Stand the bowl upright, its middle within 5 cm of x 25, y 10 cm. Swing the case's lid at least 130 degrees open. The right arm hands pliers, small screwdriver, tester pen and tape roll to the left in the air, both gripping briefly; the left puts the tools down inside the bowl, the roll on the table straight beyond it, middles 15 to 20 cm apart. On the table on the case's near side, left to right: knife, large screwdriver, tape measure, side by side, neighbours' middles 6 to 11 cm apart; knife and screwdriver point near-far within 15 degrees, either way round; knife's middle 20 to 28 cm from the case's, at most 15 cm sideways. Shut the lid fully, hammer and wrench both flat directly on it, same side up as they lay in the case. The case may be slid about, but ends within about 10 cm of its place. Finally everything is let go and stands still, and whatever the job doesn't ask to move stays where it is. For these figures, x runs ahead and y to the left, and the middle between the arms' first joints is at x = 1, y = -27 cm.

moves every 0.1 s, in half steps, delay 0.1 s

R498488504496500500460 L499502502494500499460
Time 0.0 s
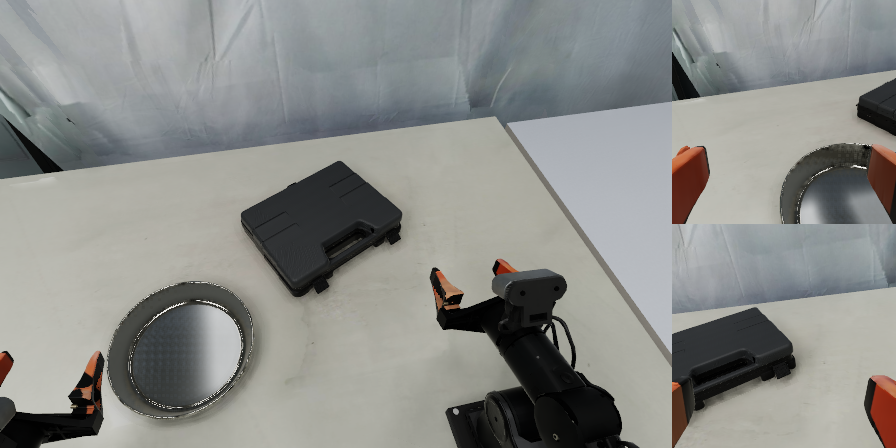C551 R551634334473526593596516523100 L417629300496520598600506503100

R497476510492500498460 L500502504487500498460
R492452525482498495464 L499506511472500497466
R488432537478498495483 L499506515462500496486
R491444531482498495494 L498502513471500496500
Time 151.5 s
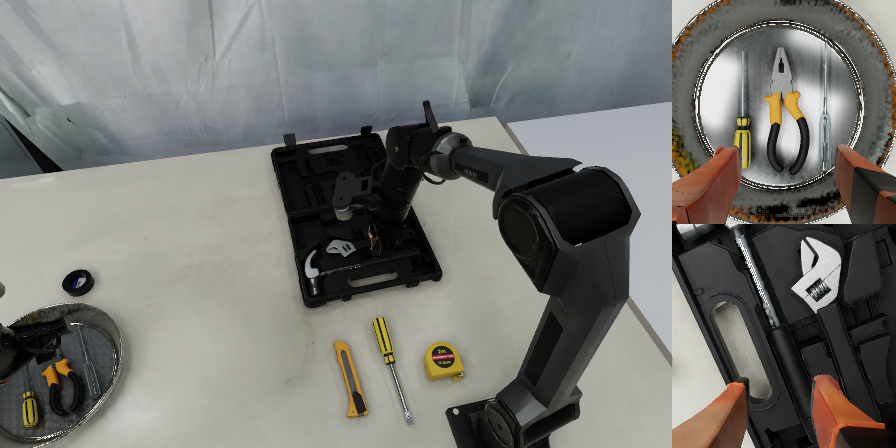C551 R523658366488599499509502600036 L394652306486596523585500552059

R493508535500466504500
R497504519498480504500
R500504513498484504500
R499504511496486503500
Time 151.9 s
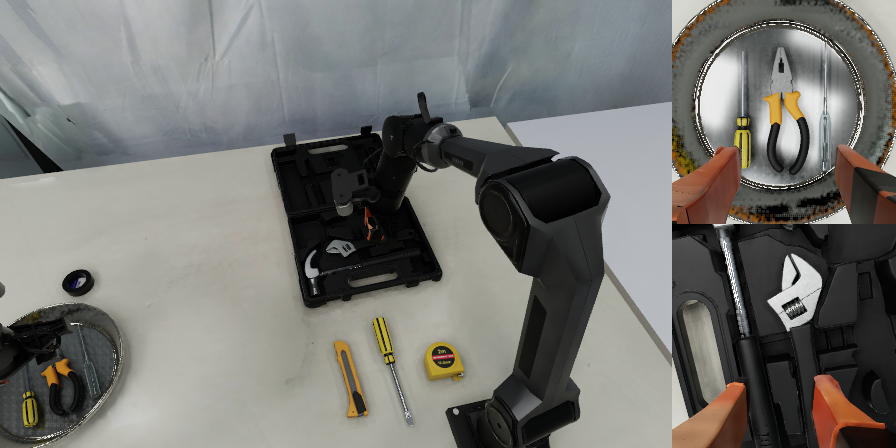C551 R521660373486599498491501600036 L394652306486596523585500552059

R500504513499484502500
R499502511499486502500
R499502511499486502500
R500502509496488503500
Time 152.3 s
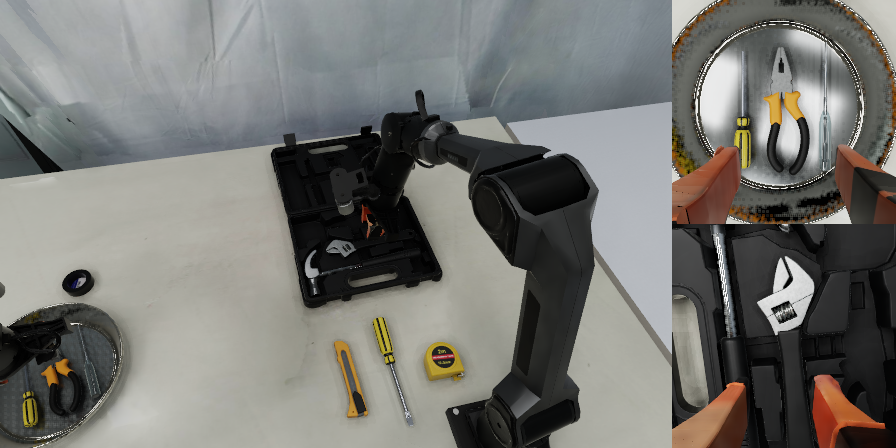C551 R520662376485599497482500598036 L394652306486596523585500552059

R501502507496490503500
R502500505497492501500
hold
R504498497
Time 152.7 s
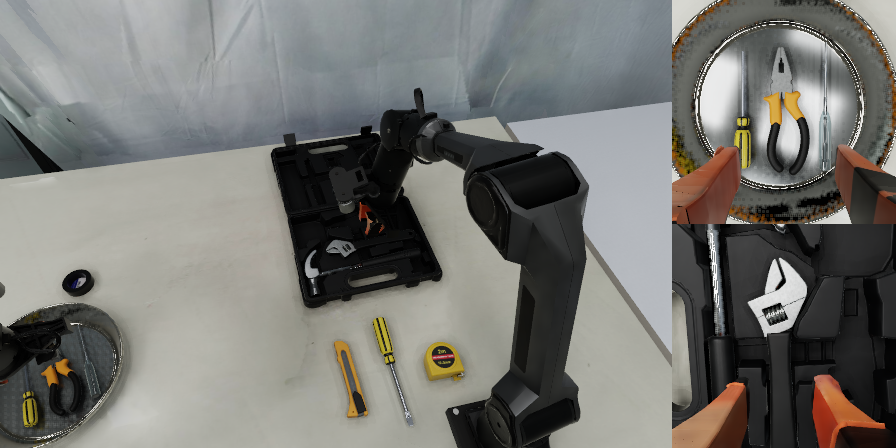C551 R519663378484599496476500597036 L394652306486596523585500552059

R505496496
R505496494
R505496494
R505496494
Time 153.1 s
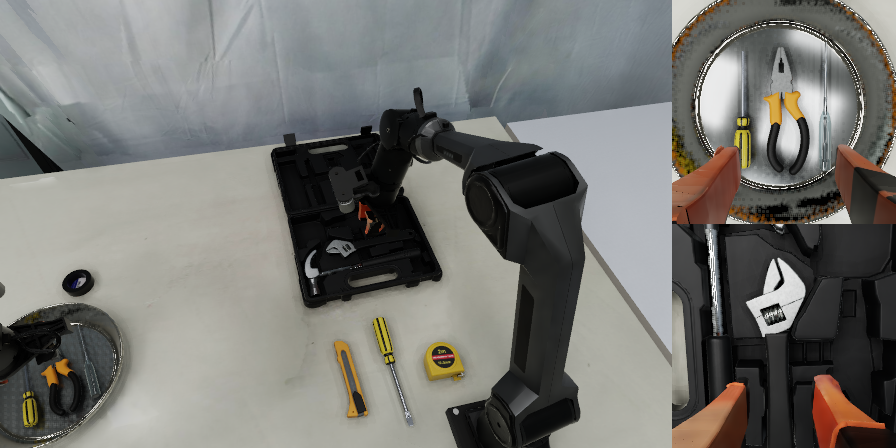C551 R519663378484599496476500597036 L394652306486596523585500552059

R505498496
R504498497
hold
hold
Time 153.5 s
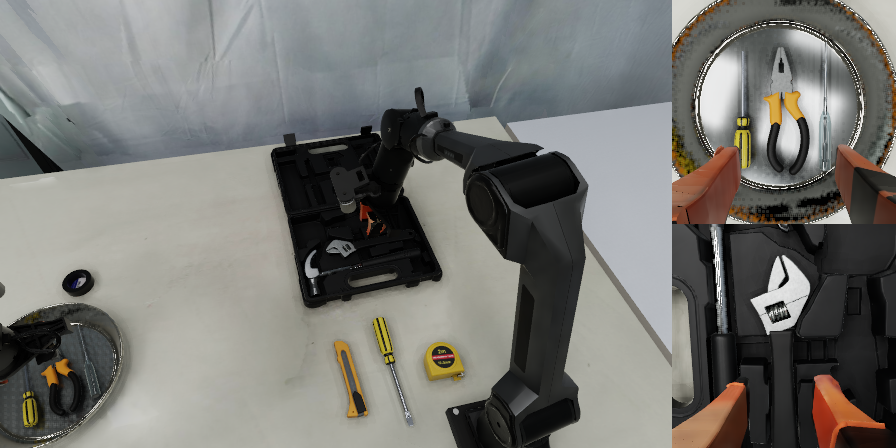C551 R520663378484599495476501597036 L394652306486596523585500552059

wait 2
R496508498
R495520497
R493538496
R489550495
R489554495500498500500
R489544495
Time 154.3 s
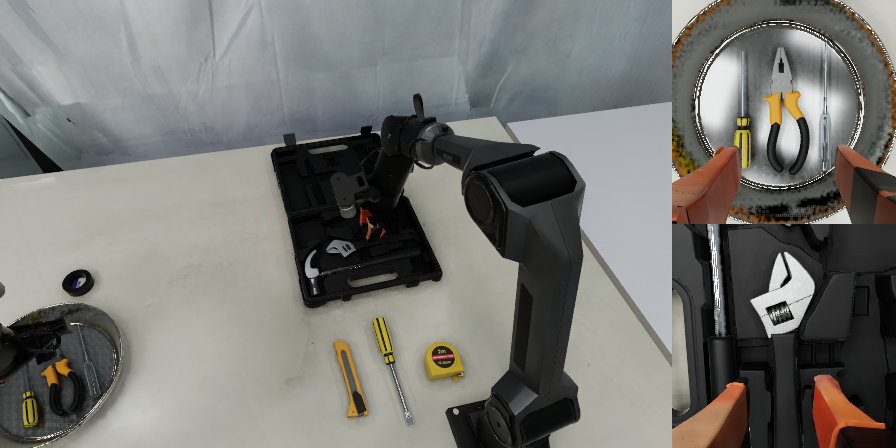C551 R520666377484599494477502597036 L394652306486596523585500552059

R489538495
R490534497
R491534495
R491530495
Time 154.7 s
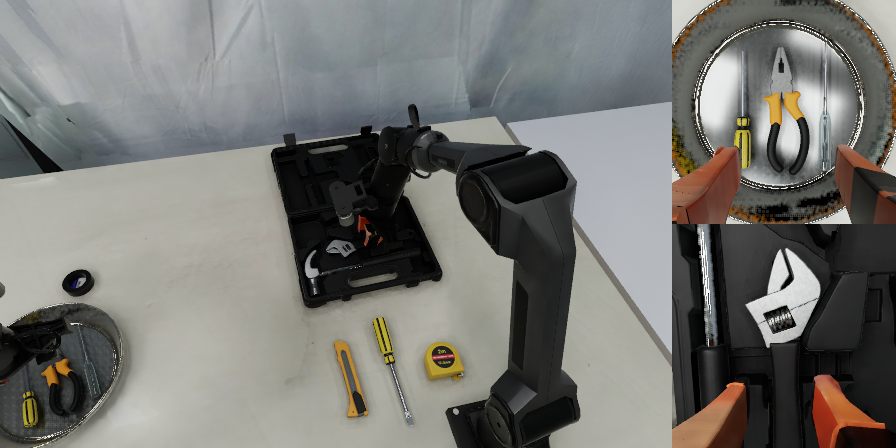C551 R519671377484599494476502597036 L394652306486596523585500552059

R493528496
R493528496
R496524495
R496524495
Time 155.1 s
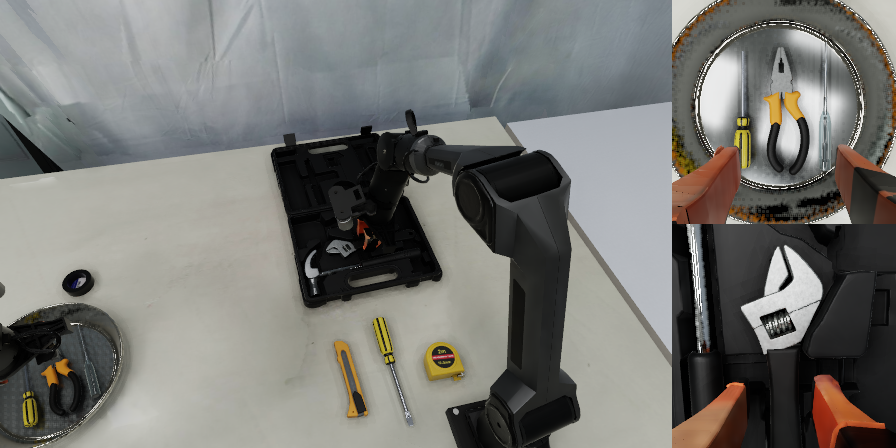C551 R519674377484599494476502597036 L394652306486596523585500552059

R496522495
R496518495
R494518495
R496518495
R496518495
R496518495
R496518495
R496516495
R496518495
R496518495500498500463
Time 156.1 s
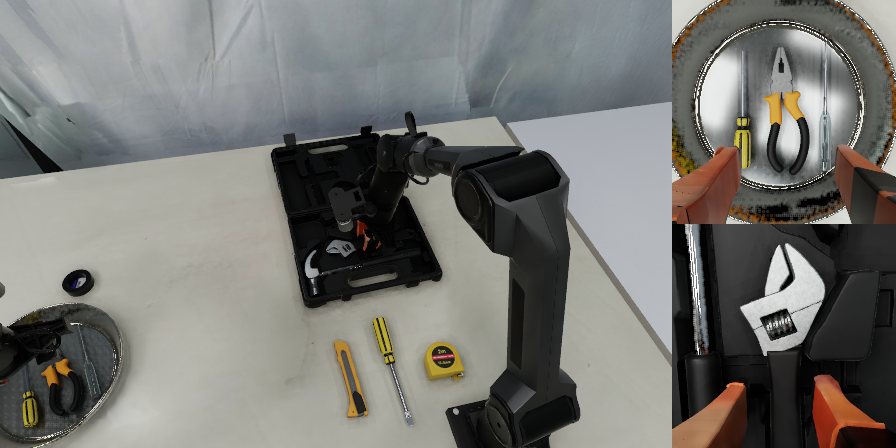C551 R519674377484598494476502597036 L394652306486596523585500552059

R496516495500498500463
R496516495500498500478
R496514495
R498514495
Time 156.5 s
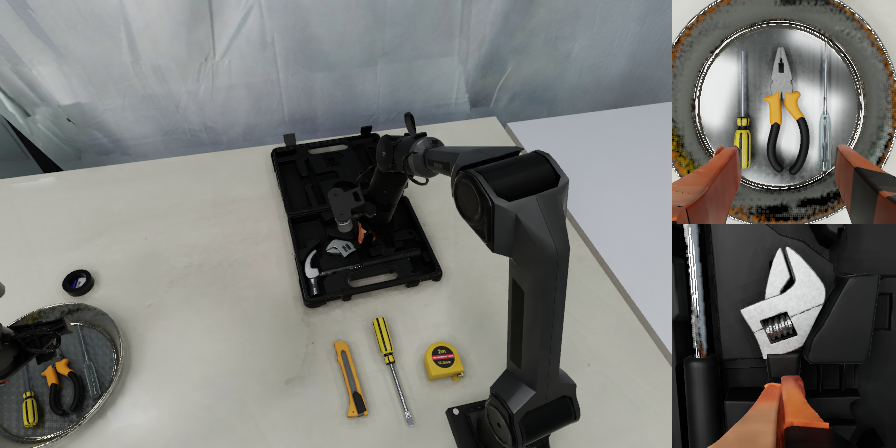C551 R519675377483598495476501597000 L394652306486596523585500552059

R498514495
R498514495
R498514495
R498514495
R500514496
R500514496
R498514495
R500514496
R500514496
R498514495
R498510495
R499508497
R497500496
R497492496
R499472497
R503454499
R508432502500500500536
R514416507503502499536
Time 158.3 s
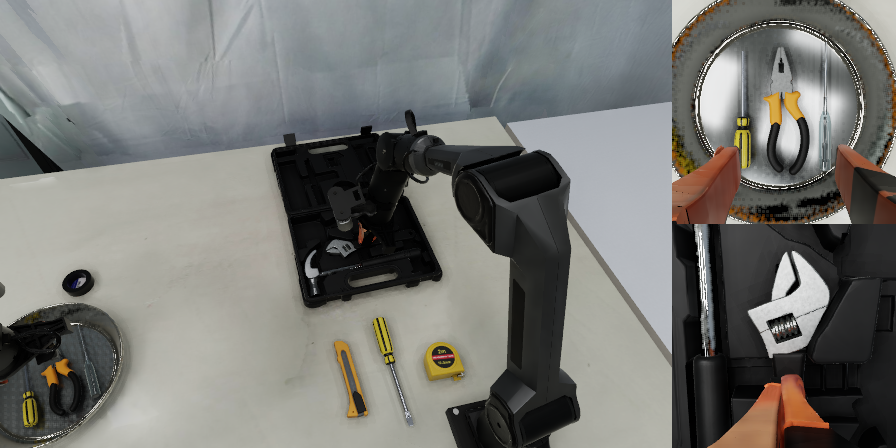C551 R519672376483598493475502597005 L394652306486596523585500552059

R514432507503502499525
R514452507503504499506
R511472505
R508480506
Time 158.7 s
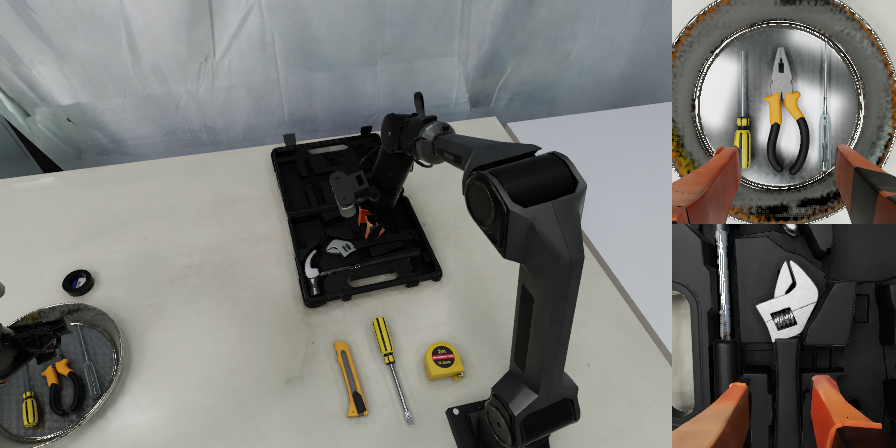C551 R519664376483598494475502597034 L394652306486596523585500552059

R508482506
R507484508
R507484508
R505484507
R506486505
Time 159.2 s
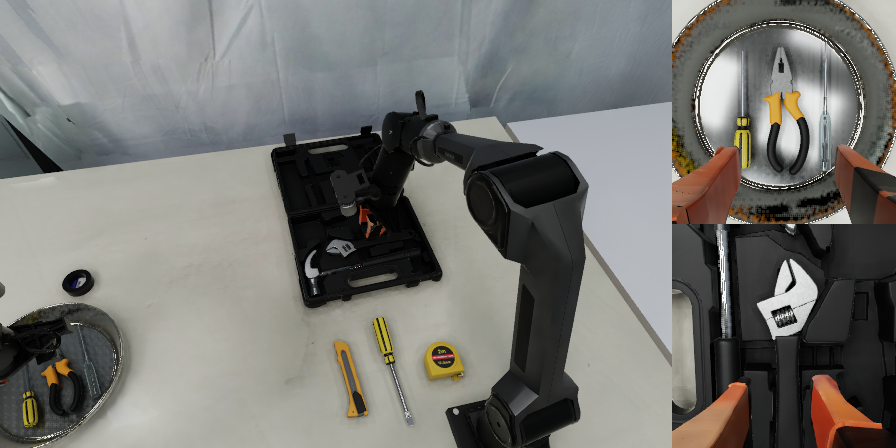C551 R520663377483598494475502597034 L394652306486596523585500552059

R504490502
R502496501
hold
hold
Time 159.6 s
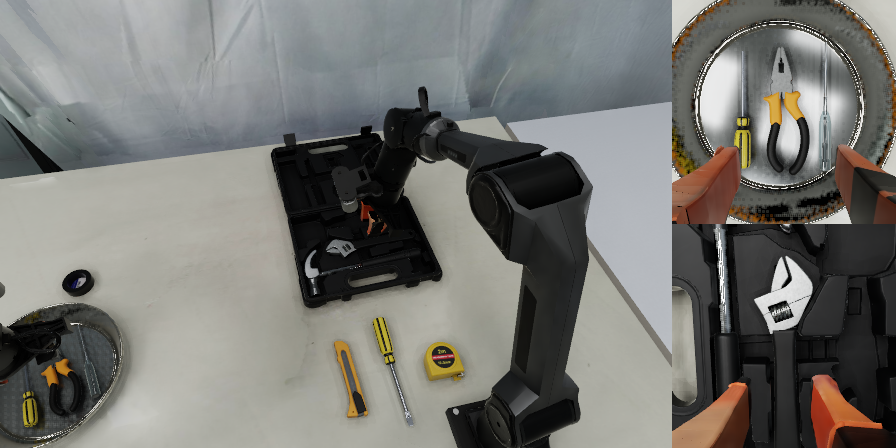C551 R520662377483598495476501597034 L394652306486596523585500552059

hold
R498514499
R496526498499498497500
R494544499
R493556496
R490560493
R491550491
R490542493
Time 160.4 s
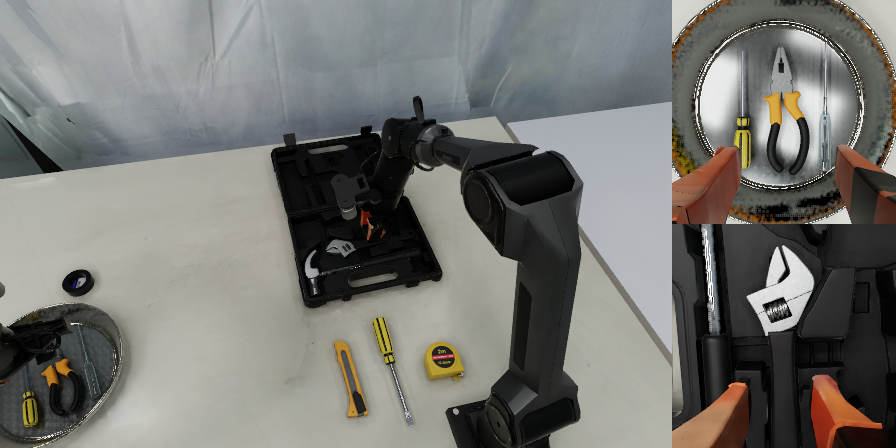C551 R521668378484599495477501597034 L394652306486596523585500552059

R490538493
R491536491
R491532491
R491532491
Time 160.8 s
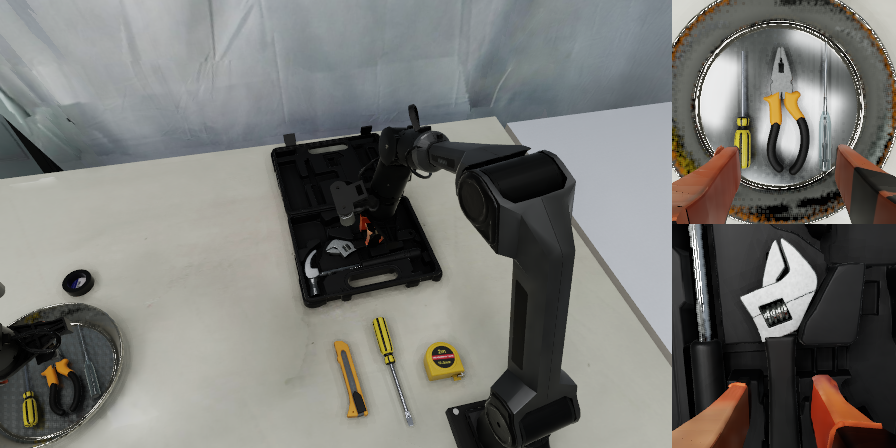C551 R520671378485599495477501597034 L394652306486596523585500552059

R491532491
R492530489
R492526489
R491524491
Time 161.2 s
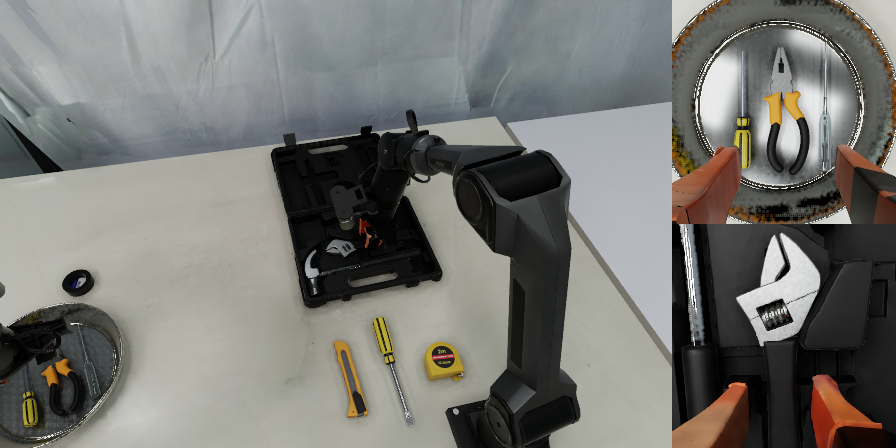C551 R520674378485599495477501597034 L394652306486596523585500552059

R491520491
R492518489
R492518489
R492518489
R492518489
R493518492
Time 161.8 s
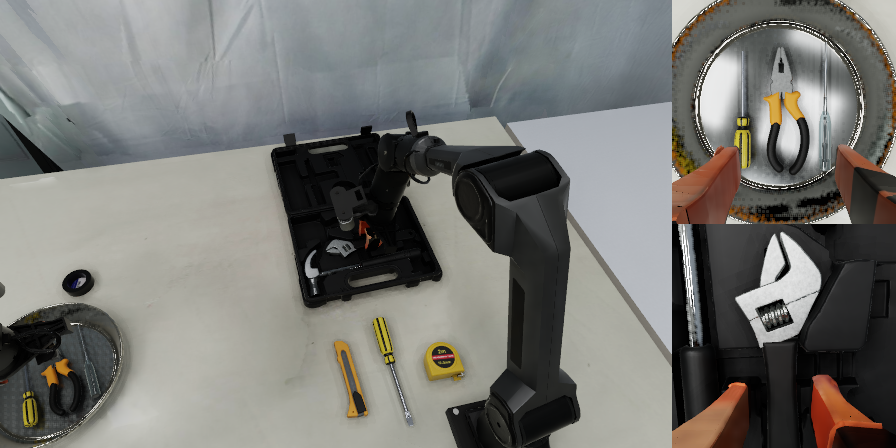C551 R520674378485599495477501597034 L394652306486596523585500552059

R494518490
R494516490
R494516490497498501465
R494516490497498501465
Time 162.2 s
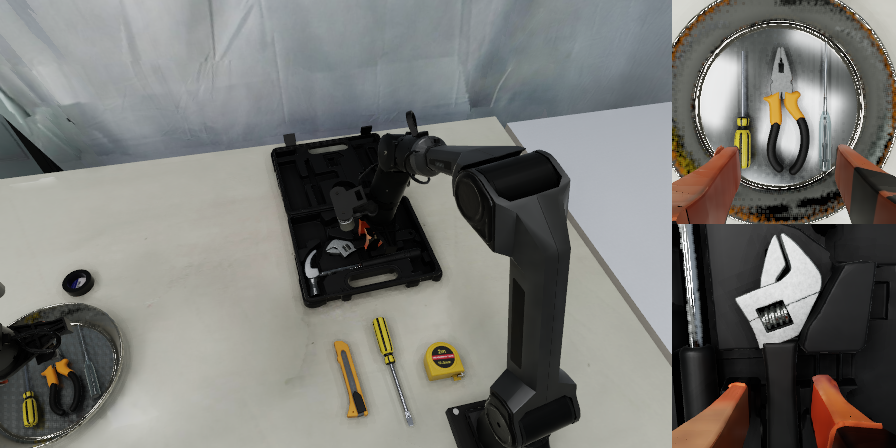C551 R520674377484599495476501597028 L394652306486596523585500552059

R496516494497498501479
R499514497
R499514497
R499514497
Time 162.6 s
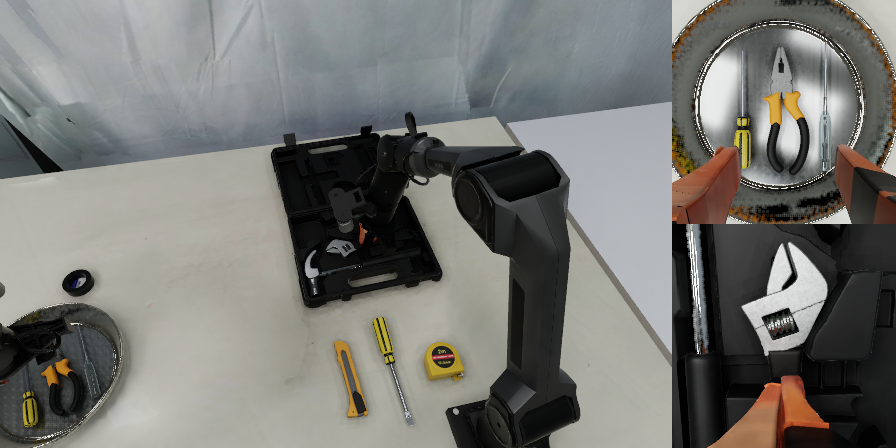C551 R519675377484598495475501597000 L394652306486596523585500552059

R501514498
R501514498
R501514498
R501514498
R501514498
R501514498
R501514498
R502514496
R501514498
R501512498
R501508498
R498500499
R498492499
R501472498
R502454501
R508434502500502500536
R512416506503502499536
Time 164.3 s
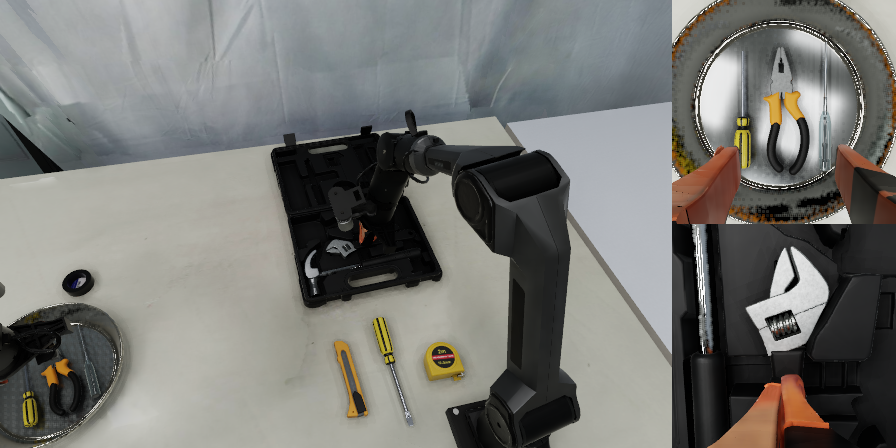C551 R519673376483598493475502597005 L394652306486596523585500552059

R512428506503502499526
R512448506503502499506
R511468505
R511476505
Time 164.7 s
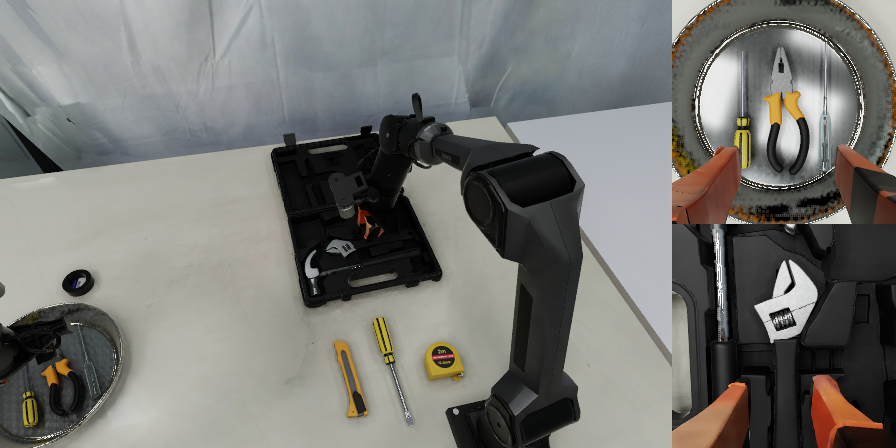C551 R519665377483598494474502597035 L394652306486596523585500552059

R508478506
R508478506
R508478506
R508480506
R508484506
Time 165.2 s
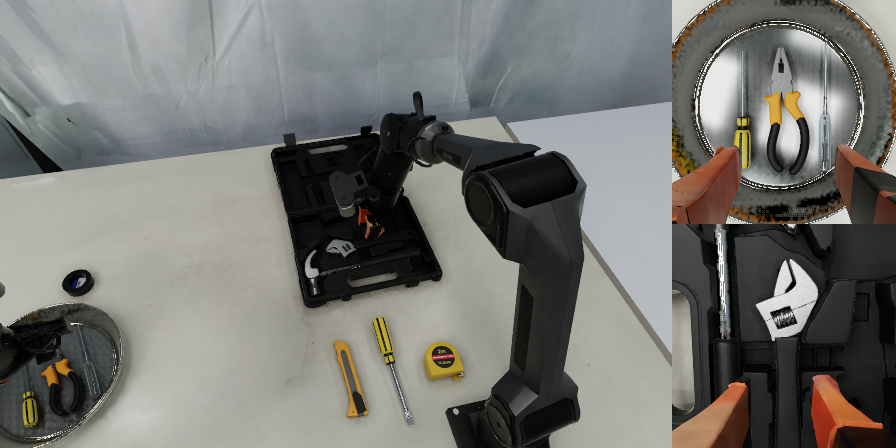C551 R520664377484598494475502597035 L394652306486596523585500552059

R505490503
R502496501
hold
hold
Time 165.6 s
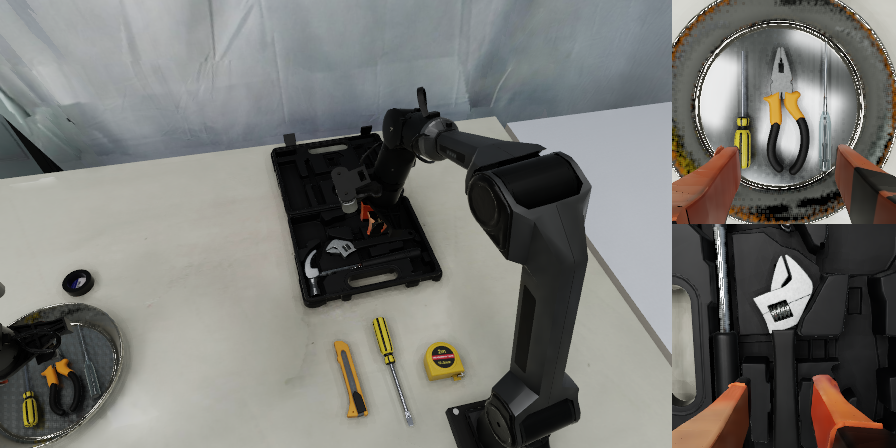C551 R520662377484599495476501597035 L394652306486596523585500552059

hold
R497512501
R494524499
R489542499
R487556495
R486560493
R487548491
R487542491
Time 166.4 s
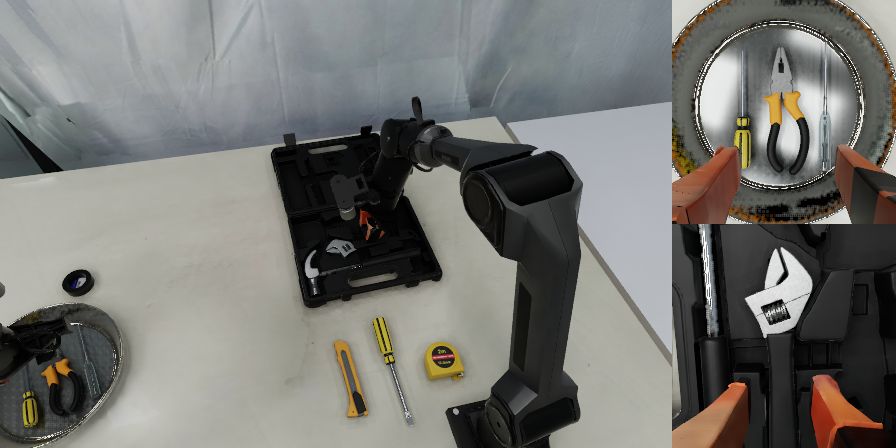C551 R520668378484599496476501597035 L394652306486596523585500552059

R487538491
R489538490
R489532490
R491532491
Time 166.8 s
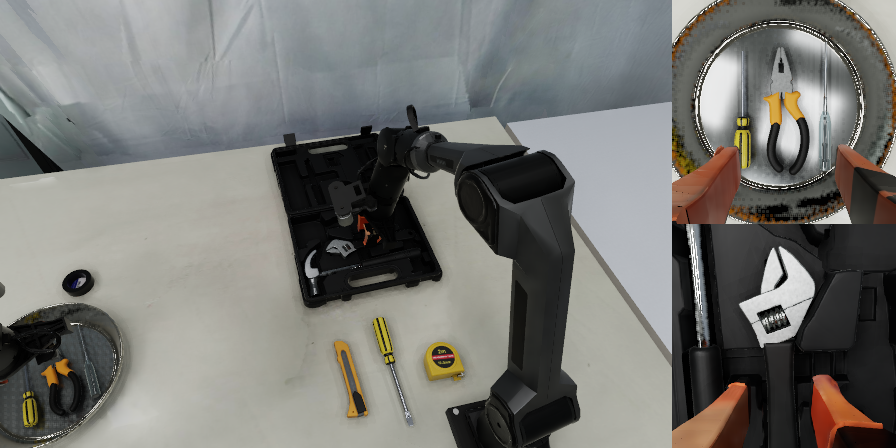C551 R519671378484599496477500597035 L394652306486596523585500552059

R491532491
R491530491
R494528490
R494526490
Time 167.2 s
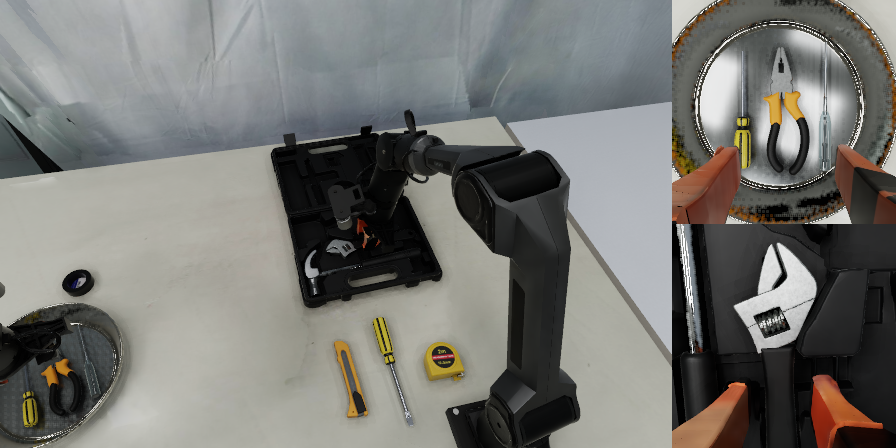C551 R519674378484599496477500597035 L394652306486596523585500552060

R494522490
R492520489
R492518489
R494518490
R494520490
R494518490
R494518490
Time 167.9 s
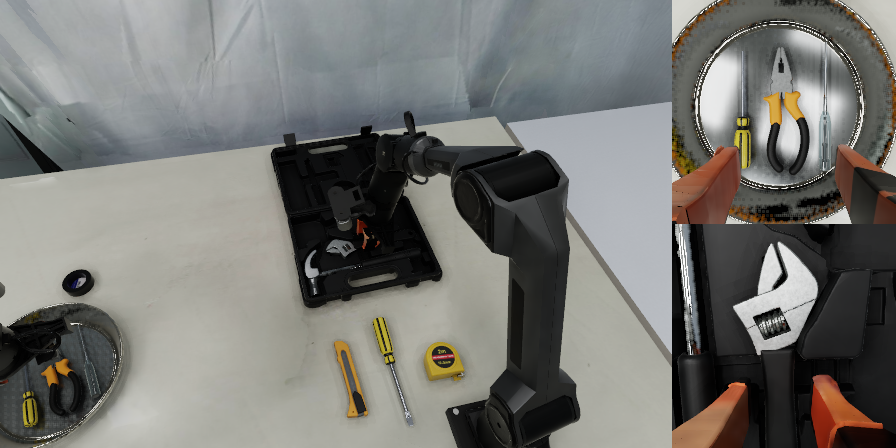C551 R519674378484599496477500597035 L394652306486596523585500552060

R496518491
R496518491496498500464
R496516491496498500464
R497514492496498498479
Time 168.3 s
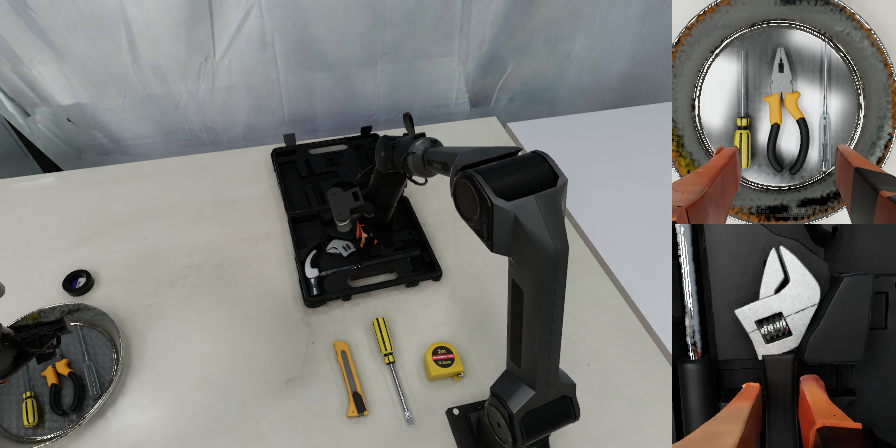C551 R518675377484599495476501597012 L394652306486596523585500552060

R497510496
R499510497
R499510497
R499510497
R497510496
R499510497
R499510497
R499510497
R497510496
R497510496
R499510497
R499510497
R497508496
R497504496
R496496498
R498488499
R500468500
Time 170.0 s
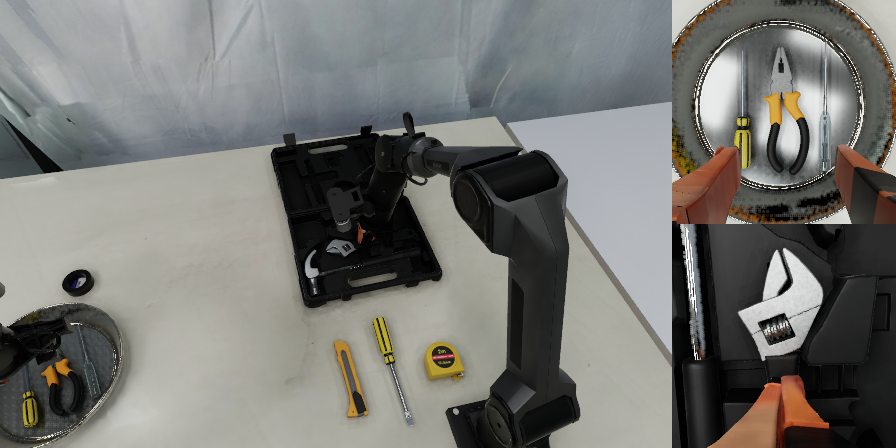C551 R518674377484599495476501597000 L394652306486596523585500552060

R504452500
R513432502500500500536
R518418505502500501536
R518434505503500499525
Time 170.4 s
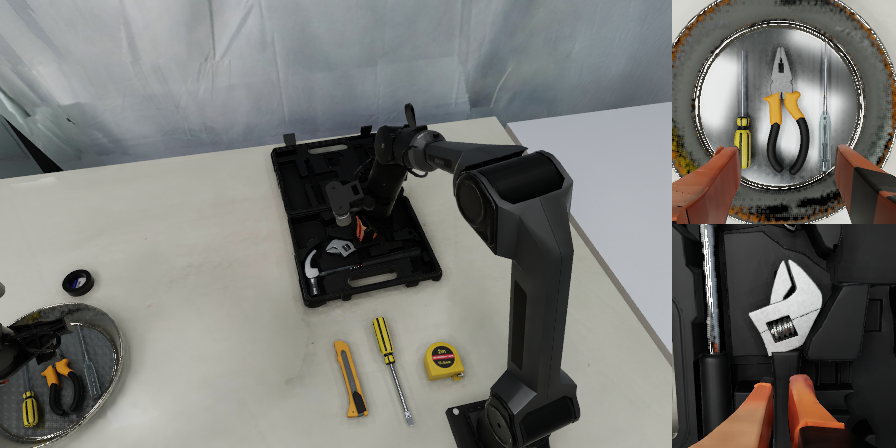C551 R518669377484598494475502597019 L394652306486596523585500552060

R517454506501502498506
R511474505
R509482505
R509486505
